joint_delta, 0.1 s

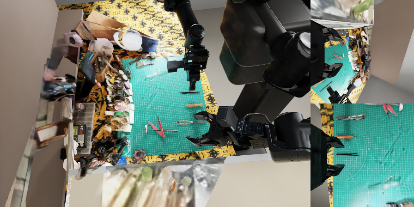R joints -35 -50 104 -130 -116 -10 -76, 123 -112 65, 0 0 -100, -12 -99 0, 58. L joints 78 32 42 -159 47 25 -16, 240 240 308, 73 -50 -48, -50 -86 13, 76. Camera 430 585 1040, -9 -53 -84, -98 18 0

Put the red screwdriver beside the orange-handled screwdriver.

R479457490461482518497502 L487583549502562556516499
